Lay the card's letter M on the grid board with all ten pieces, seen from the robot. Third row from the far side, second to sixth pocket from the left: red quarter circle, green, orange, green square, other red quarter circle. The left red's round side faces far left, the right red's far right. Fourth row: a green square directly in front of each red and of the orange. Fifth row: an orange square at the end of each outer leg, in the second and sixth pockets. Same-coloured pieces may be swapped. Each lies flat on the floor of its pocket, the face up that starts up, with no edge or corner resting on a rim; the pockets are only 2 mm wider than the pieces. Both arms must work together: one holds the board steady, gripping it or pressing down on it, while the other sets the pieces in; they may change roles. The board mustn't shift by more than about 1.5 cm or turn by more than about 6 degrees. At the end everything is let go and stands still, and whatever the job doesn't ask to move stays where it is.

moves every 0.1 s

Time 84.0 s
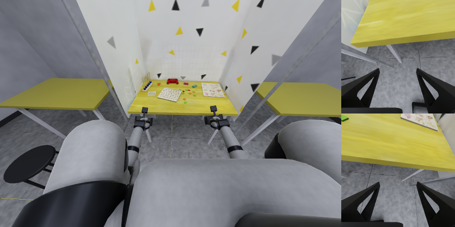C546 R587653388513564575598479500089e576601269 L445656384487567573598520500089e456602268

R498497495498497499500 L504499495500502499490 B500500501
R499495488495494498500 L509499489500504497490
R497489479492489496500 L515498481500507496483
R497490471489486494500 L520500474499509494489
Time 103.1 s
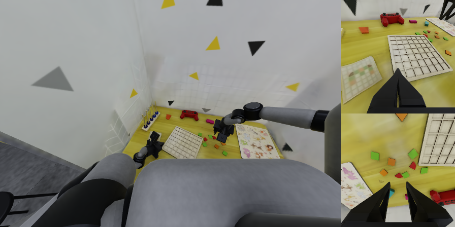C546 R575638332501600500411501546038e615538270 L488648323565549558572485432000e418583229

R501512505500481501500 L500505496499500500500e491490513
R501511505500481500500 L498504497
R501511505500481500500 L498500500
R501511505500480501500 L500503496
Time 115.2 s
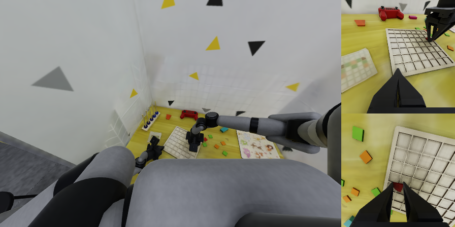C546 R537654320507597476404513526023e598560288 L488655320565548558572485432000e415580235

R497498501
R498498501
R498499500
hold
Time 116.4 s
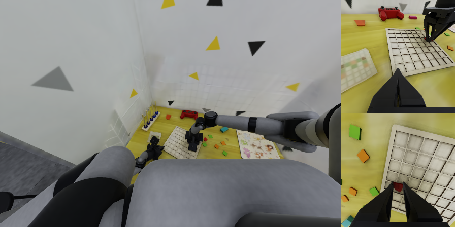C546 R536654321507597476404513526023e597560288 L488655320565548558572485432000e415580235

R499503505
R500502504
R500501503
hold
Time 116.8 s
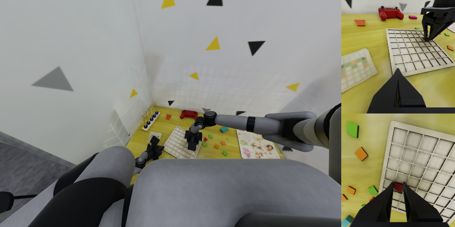C546 R535654322506597477404513526023e597561289 L488655320565548558572485432000e415580235

hold
hold
R502501501
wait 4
R500501500
R500502502
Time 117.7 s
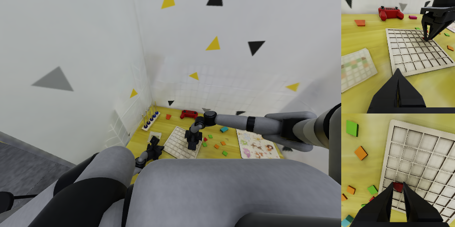C546 R536654323506597477404513526023e596561289 L488655320565548558572485432000e415580235

R499502503
R498501503
R498500503
R498500504
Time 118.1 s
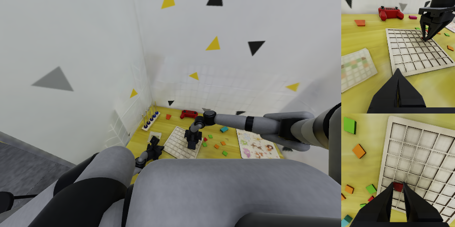C546 R535655324506597477404512527023e596562290 L488655320565548558572485432000e415580235

R499500503
hold
hold
hold
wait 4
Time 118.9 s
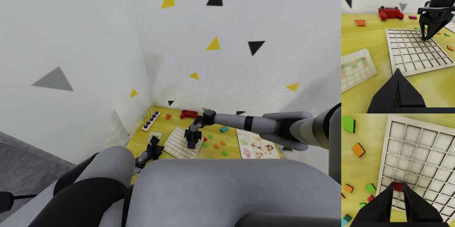C546 R535655324506597477404512526023e595562290 L488654320565548558572485432000e415580235

R500500500500501500514
R500500500500501500508
hold
hold
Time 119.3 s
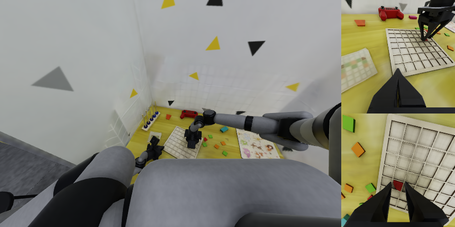C546 R535655325506597477404512527032e595562290 L488654320565548558572485432000e415580235

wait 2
R500496499
R500492499
R505489506501501500504
R510488511503501500500
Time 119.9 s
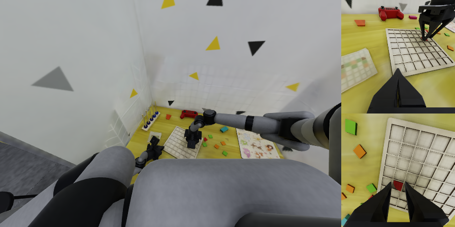C546 R536653325506597476405513527033e596561290 L488654320565548558572485432000e415580235

R520489522506502500500
R523489530509503501500
R521492526508503501500
R524496525508502501500
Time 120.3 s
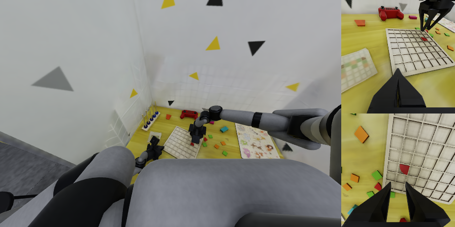C546 R542650333503599485406508532034e599557288 L488654320565548558572485432000e415580235

R524499527509502502500
R526499528509503501500
R521500519506502500500
R515502515504501500500
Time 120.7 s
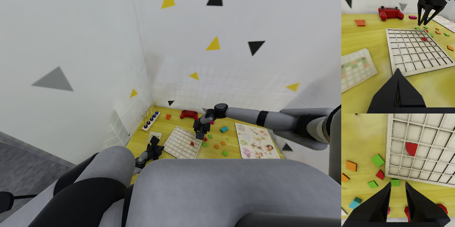C546 R550650342501600495407503536034e601556287 L488654320565548558572485432000e415580235

R513503514504501501500
R512503514504501501500
R507503508503501501500
R505506504
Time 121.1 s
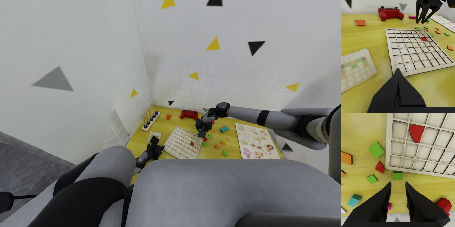C546 R553651347500600500407500537034e601556287 L488654320565548558572485432000e415580235

R503508501
R503508502
R500507501
R498506502
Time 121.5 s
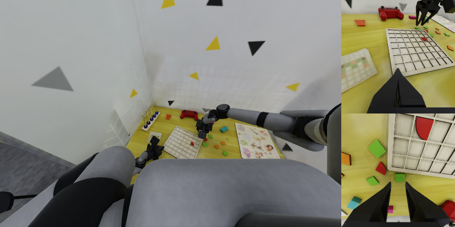C546 R555654347501600500407501538034e601557287 L488654320565548558572485432000e415580235

R498506502
R499504501
R499501501
R498500501
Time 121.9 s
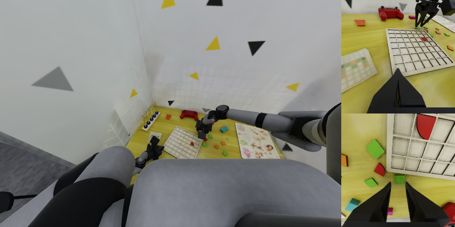C546 R555655347501600500408501538034e600558287 L488654320565548558572485432000e415580235

R498500501
R498499502
R498500501
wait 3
R500502501500499500500
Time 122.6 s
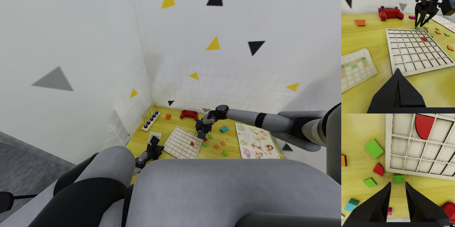C546 R554655347500600500407500537034e600559287 L488655320565548558572485432000e415580235

R500505501
R500507500500499500500
R499507499
R499505499
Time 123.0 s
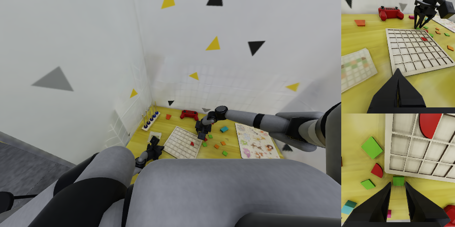C546 R554658347501600500407500536034e599560288 L488655320565548558572485432000e415580235

R499502500
R500501500500500500483
R500500500500500500483
R500500500500500500491
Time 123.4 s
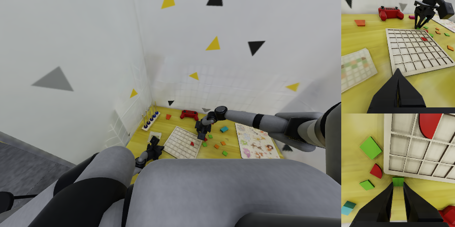C546 R554658347500600500407500536023e599560288 L488655320565548558572485432000e415580235

R500500500500500500495
R500500500500500500495
R500500500500500500495
R500496500500500500505
R500492500
R499486498501501498500
R498481495502502496500
R490479488504505493500
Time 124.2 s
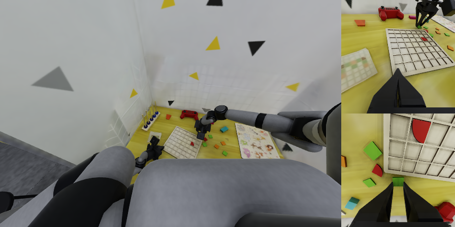C546 R553654346504600503408503538023e601558287 L488655320565548558572485432000e415580235

R485483480506507491500
R484489477504505493500
R485495480504505493500
R487498485505506492500
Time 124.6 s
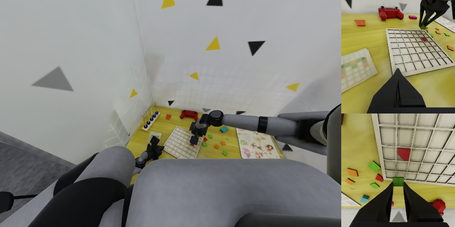C546 R546650339515598509412509547024e602557285 L488655320565548558572485432000e415580235

R486500485504504493500
R484500487502502496500
R486502491502502497500
R489503493502502497500
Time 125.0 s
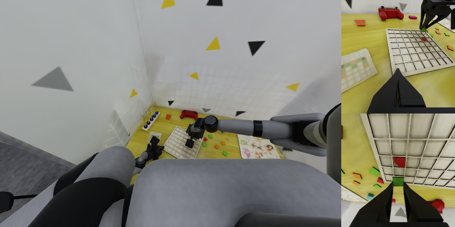C546 R542650336522597513415512551024e600559286 L488655320565548558572485432000e415580235

R488503491501501498500
R490503492501501499500
R492502495
R493503495
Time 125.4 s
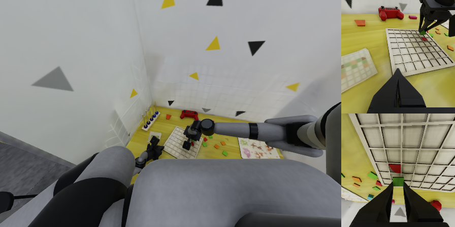C546 R538652334523596515416512552024e598562286 L488655320565548558572485432000e415580235

R493503496
R494503495
R495503495
R498503496e496497504
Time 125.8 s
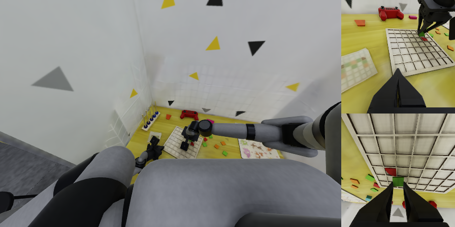C546 R535652333522596515415512552024e597563287 L488655320565548558572485432000e415580235

R500502497e497496504
hold
R500497503
R500497502
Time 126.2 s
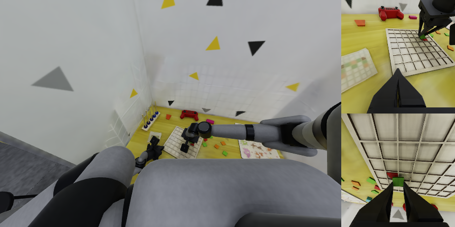C546 R535654332523596514415513551024e596563287 L488655320565548558572485432000e415580235

R500498502
R500498501
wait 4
R498501500
R494503500
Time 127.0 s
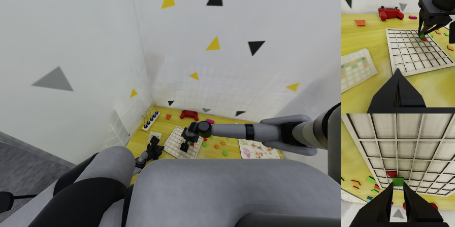C546 R535653332523596514415513552024e596563288 L488655320565548558572485432000e415580235

R493504500
R494505499
R495504498
R495504497
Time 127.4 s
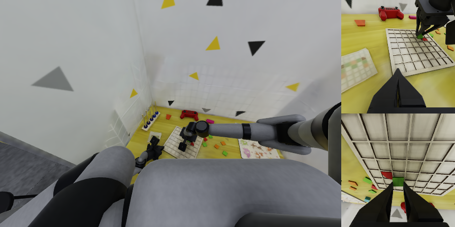C546 R532653333522596515415512552024e594564289 L488655320565548558572485432000e415580235

R494503496e494500505
R495503496e494499505
R497502497
R497500501
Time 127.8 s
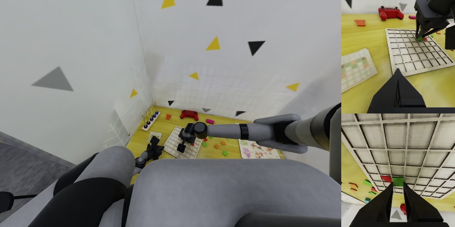C546 R531654332523596514415513552024e593564290 L488654320565549558572485432000e415580235

R498500501
hold
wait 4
R499500500500499500514
R499500500500499500508
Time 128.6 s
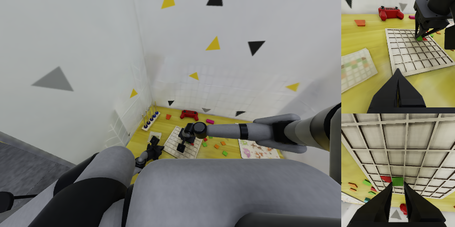C546 R530654332523596514415513552030e593564290 L488655320565549558572485432000e415580235

hold
R503500500
R503500500
R502500500
R501497500
R500493499
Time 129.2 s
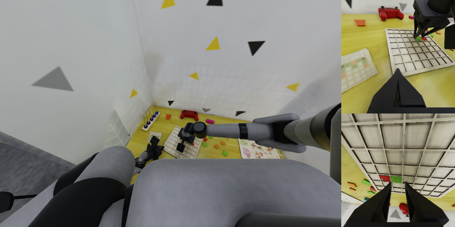C546 R530654333523596515415512552032e593564290 L488655320565549558572485432000e415580235

R509490498499501500504
R516490496499502501500
R529493495499504503500
R536496494498505505500
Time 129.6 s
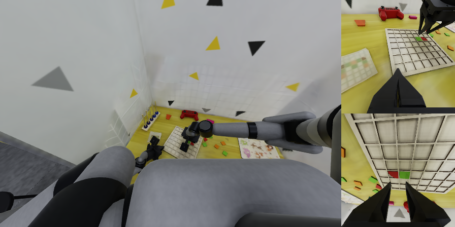C546 R536651330520597513416510554035e598559287 L488655320565549558572485432000e415580235

R535497495498505504500
R535497497498505503500
R534497494498505505500
R538497494498506505500
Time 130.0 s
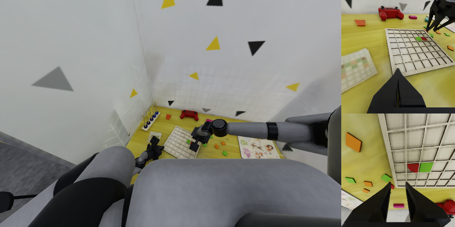C546 R550650328514599509419506559035e606552280 L488655320565549558572485432000e415580235

R529498496498504503500
R527499495498504503500
R529499494498504505500
R539500493497506505500
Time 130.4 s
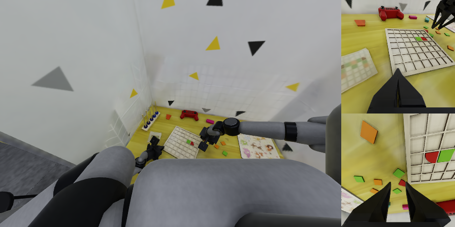C546 R560649327508600506422502563035e611547275 L488655320565549558572485432000e415580235

R530501494497505502500
R526502496498504502500
R525503495498504504500
R528503495498505503500
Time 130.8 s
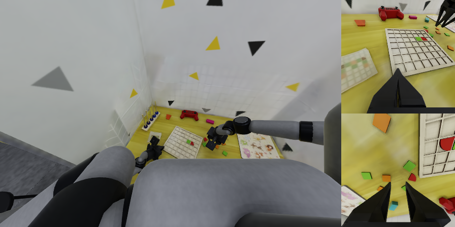C546 R570649326503600504425500567035e614542271 L488655320565549558572485432000e415580235

R524504494497504501500
R514506494498502502500
R511506496499502502500
R513507495498503501500
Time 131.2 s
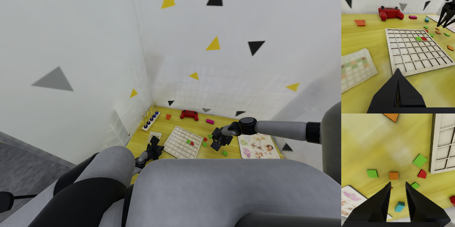C546 R576651325501600502427499569035e615541269 L488655320565549558572485432000e415580235

R510506496498502501500
R505506498
R502508497
R501510497
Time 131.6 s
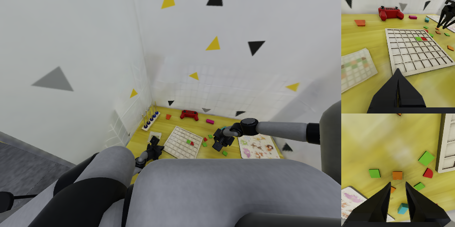C546 R578653324501600501428500570035e615542269 L488655320565549558572485432000e415580235

R500509498
R498508499
R498505499
R500503500
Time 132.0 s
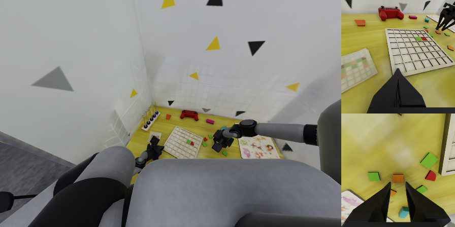C546 R578655324500600500429500570035e615543269 L488655320565549558572485432000e415580235

hold
hold
R499502499
R499502499
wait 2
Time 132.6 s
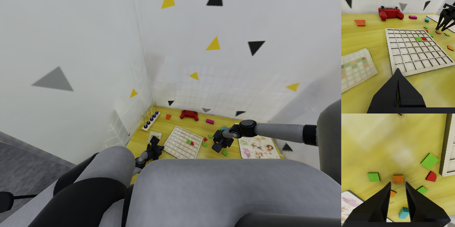C546 R578655323500600500429500570035e615544269 L488655320565549558572485432000e415580235

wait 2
R500502499
R500505499
R499507499
R499507499500501500500
R499504500
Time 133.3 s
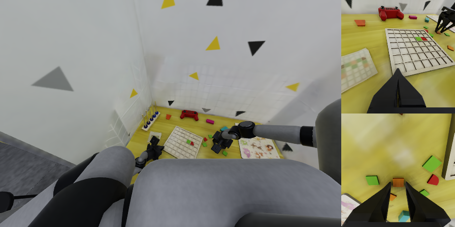C546 R577658323500600500429500570035e614545270 L488655320565549558572485432000e415580235

R501502501
R501500501500501500483
R501500501500501500483
R500500500500500500491
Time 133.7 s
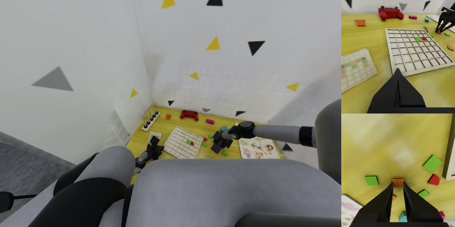C546 R578658323500600500429500570023e614545270 L488655320565549558572485432000e415580235

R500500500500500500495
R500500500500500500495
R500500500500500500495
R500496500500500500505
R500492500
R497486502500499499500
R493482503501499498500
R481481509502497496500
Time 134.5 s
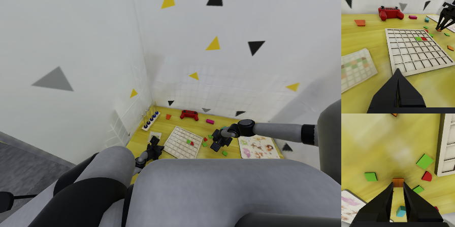C546 R576654325502600501428500570024e614544270 L488655320565549558572485432000e415580235

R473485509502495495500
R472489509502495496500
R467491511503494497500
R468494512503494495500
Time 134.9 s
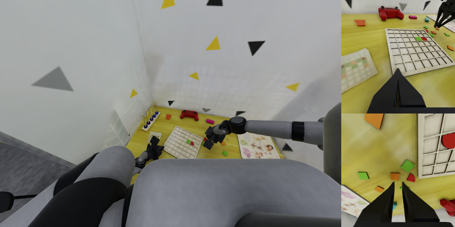C546 R566651329508600504425503566018e612546274 L488655320565549558572485432000e415580235

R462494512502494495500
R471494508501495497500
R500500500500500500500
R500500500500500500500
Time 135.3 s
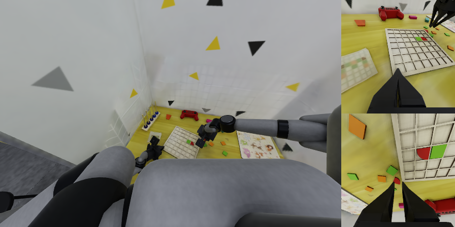C546 R557649331510599507422504563018e609549278 L488655320565549558572485432000e415580235

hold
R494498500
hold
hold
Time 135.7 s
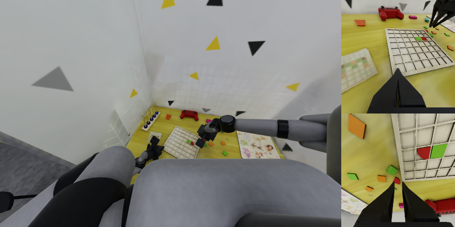C546 R556649331510599507422504562018e609549278 L488655320565549558572485432000e415580235

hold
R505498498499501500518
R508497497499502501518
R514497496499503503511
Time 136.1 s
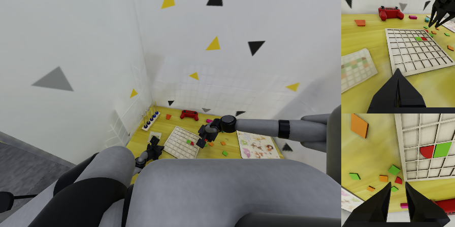C546 R558650331510599505423504564034e610548277 L488655320565549558572485432000e415580235

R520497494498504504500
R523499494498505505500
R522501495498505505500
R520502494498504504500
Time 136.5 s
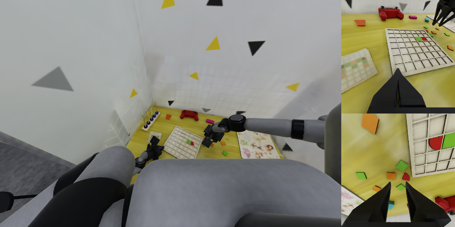C546 R565648329503600503426500567035e612545273 L488655320565549558572485432000e415580235

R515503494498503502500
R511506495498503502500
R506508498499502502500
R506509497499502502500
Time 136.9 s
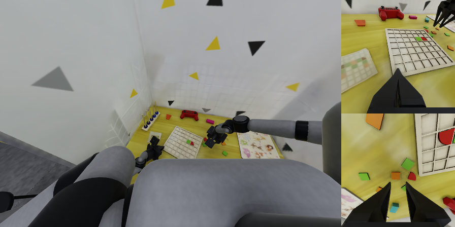C546 R569651328501600501428500570035e613544272 L488655320565549558572485432000e415580235

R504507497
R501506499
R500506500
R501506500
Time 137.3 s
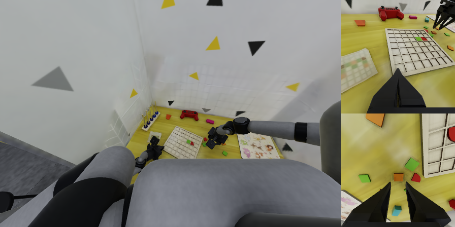C546 R570653327501600501430500571035e613545272 L488655320565549558572485432000e415580235

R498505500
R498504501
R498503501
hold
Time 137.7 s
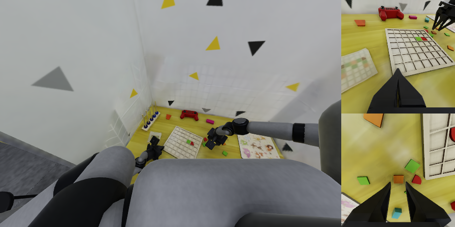C546 R570654327500600500430500571035e613546272 L488655320565549558572485432000e415580235

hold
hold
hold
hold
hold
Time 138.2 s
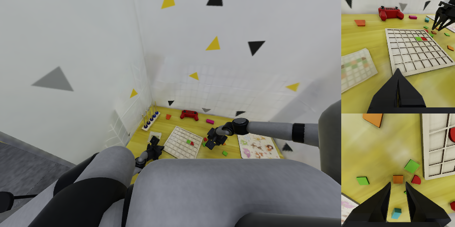C546 R570655327500600500430500571035e613547272 L488655320565549558572485432000e415580235

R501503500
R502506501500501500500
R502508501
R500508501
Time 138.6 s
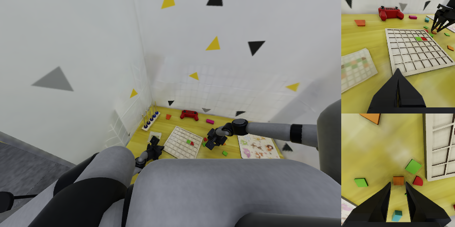C546 R570657327500600500430500572035e613548273 L488655320565549558572485432000e415580235

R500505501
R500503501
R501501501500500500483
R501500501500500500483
